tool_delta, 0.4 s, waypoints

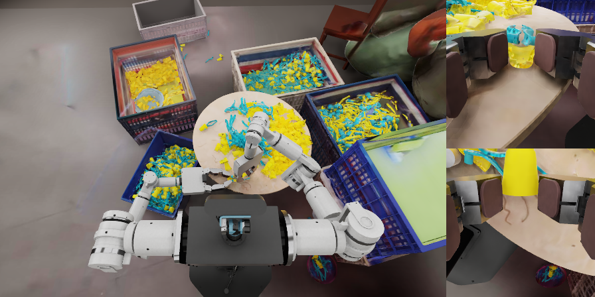R 111 1292 484, 0 100 0, 84 0 54, 33. L 26 1336 486, 98 17 12, 12 1 -99, 28. Camera 1354, -1 89 46, 100 1 0

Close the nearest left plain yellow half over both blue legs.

R515485502500500441499 L500501500500500500499
